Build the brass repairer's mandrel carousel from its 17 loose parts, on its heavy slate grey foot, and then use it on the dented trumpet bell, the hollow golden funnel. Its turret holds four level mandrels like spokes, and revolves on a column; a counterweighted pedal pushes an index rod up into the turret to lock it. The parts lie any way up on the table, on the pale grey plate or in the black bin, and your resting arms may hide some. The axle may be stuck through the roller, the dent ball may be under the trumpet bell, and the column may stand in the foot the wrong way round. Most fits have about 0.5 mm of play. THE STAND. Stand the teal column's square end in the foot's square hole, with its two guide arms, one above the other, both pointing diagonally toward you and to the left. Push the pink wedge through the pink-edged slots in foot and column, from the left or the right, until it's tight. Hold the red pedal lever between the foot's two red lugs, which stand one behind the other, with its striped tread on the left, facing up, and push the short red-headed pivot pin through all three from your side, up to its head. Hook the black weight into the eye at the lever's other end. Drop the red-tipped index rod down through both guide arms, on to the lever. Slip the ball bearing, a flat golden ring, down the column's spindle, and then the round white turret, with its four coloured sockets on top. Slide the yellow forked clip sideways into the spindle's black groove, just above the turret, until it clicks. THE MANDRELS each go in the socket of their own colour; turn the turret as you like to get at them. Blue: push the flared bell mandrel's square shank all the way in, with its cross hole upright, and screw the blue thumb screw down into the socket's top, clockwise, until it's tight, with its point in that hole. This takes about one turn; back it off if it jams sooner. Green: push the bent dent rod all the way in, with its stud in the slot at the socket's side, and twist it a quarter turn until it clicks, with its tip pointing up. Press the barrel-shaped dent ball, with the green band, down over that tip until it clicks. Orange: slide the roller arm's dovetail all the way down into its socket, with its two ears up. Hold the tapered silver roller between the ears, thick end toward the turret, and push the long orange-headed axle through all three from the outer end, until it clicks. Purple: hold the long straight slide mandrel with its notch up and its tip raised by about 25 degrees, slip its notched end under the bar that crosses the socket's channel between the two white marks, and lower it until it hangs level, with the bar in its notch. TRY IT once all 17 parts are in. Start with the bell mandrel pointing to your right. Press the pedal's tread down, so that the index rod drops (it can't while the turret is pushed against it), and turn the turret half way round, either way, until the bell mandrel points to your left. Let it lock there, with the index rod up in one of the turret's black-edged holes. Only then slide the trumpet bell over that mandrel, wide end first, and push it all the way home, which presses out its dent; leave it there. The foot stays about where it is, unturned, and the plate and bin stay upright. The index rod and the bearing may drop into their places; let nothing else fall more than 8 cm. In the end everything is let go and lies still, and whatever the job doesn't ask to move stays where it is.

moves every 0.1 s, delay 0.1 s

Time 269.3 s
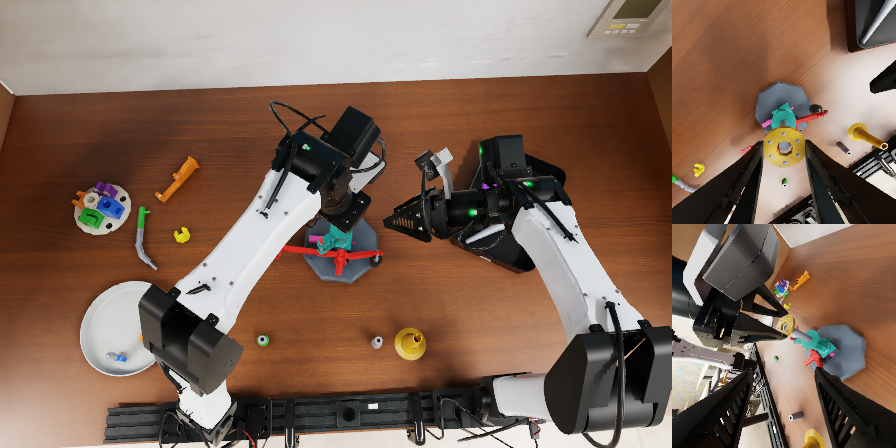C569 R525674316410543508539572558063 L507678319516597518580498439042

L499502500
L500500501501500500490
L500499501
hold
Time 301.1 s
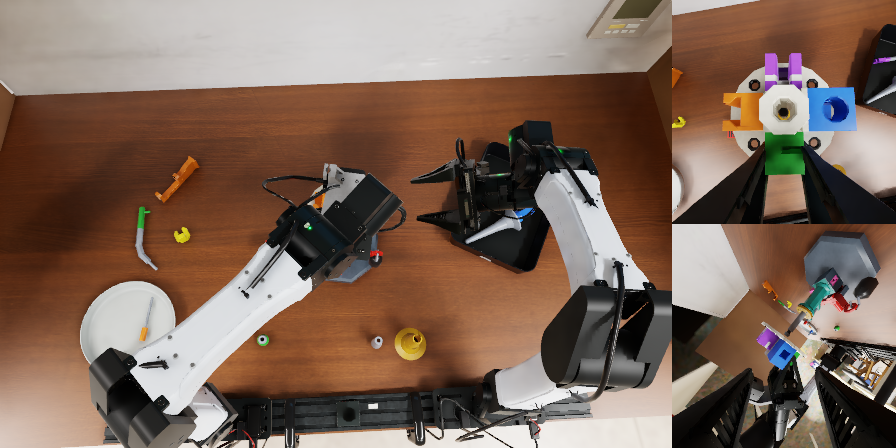C569 R535670322409541506522561424064 L507672311506587550599500490030

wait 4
L499502501
L498504501
L498506501
L498509501
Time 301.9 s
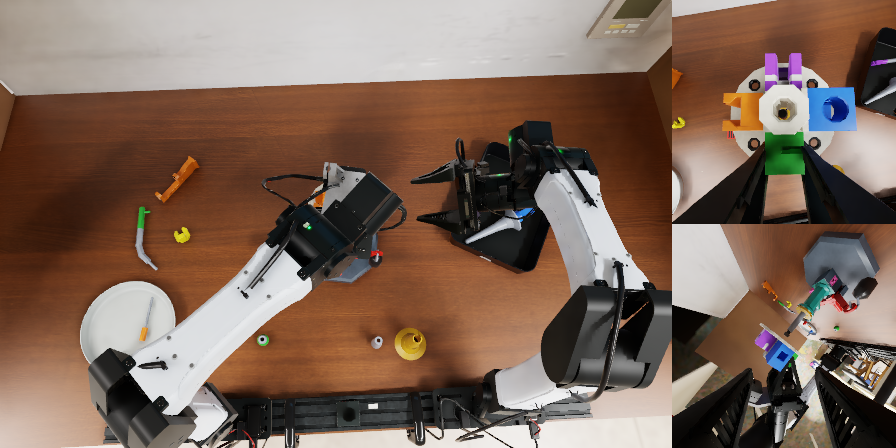C569 R535670322409541506522561424064 L507672311506586550599499490030

L497509500
L496510499
L496511498
L496511497
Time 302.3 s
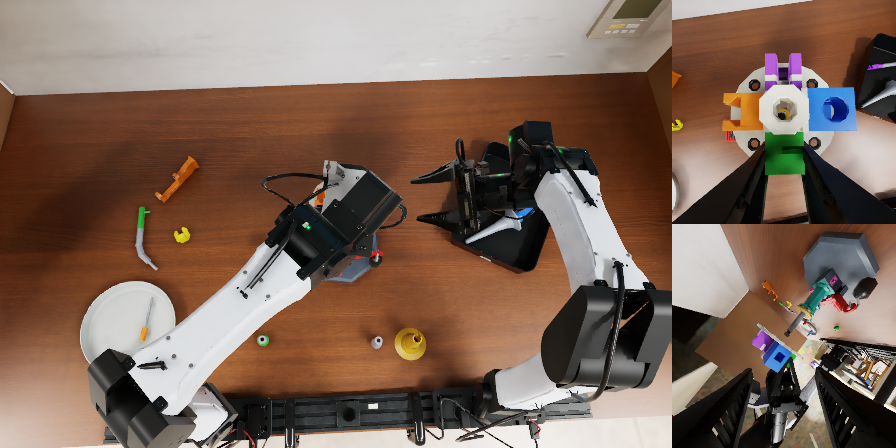C569 R535670322409541506522561424064 L508671312507585552599498490030

L496511497
L496511497
L497509498
L498505499
L500502499
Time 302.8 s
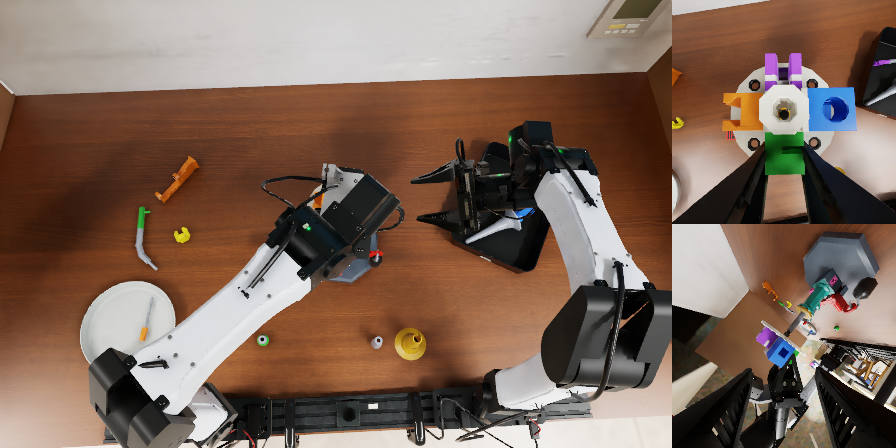C569 R535670322409541506522561424064 L507673312506586550600499490030

hold
hold
hold
L501502500
L501504500499500500490
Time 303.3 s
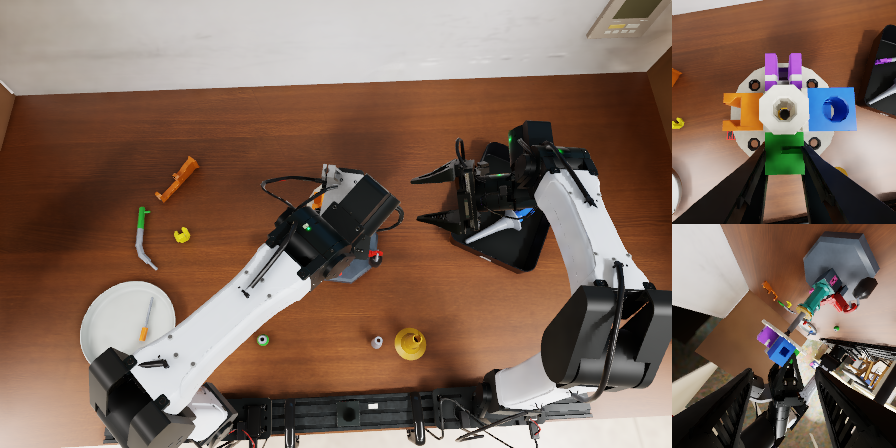C569 R535670322409541506522561424064 L507674312506586550599499490030

L501505499
L500504500
L500505500
L501504500
